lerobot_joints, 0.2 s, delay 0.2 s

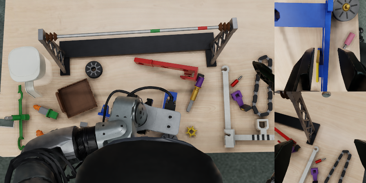R joints -22 -25 -32 -13 -17 53 75, 299 -262 208, 70 36 -62, 40 -91 -8, 82. L joints -42 23 -67 -15 31 68 -66, 173 -2 76, -4 -25 -97, -99 17 0, 32. Camera 109 20 821, 18 0 -98, 2 -100 0
{"right_j1.pos": -21.8, "right_j2.pos": -25.3, "right_j3.pos": -31.7, "right_j4.pos": -12.5, "right_j5.pos": -16.6, "right_j6.pos": 52.7, "right_j7.pos": 74.8, "right_grip.pos": 100, "left_j1.pos": -42.2, "left_j2.pos": 23.2, "left_j3.pos": -67.0, "left_j4.pos": -14.7, "left_j5.pos": 30.6, "left_j6.pos": 67.6, "left_j7.pos": -66.1, "left_grip.pos": 39}

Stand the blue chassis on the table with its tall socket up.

{"right_j1.pos": -21.8, "right_j2.pos": -25.3, "right_j3.pos": -31.7, "right_j4.pos": -12.5, "right_j5.pos": -16.6, "right_j6.pos": 52.7, "right_j7.pos": 74.8, "right_grip.pos": 100, "left_j1.pos": -40.1, "left_j2.pos": 20.9, "left_j3.pos": -66.2, "left_j4.pos": -9.0, "left_j5.pos": 30.0, "left_j6.pos": 63.5, "left_j7.pos": -62.3, "left_grip.pos": 39}
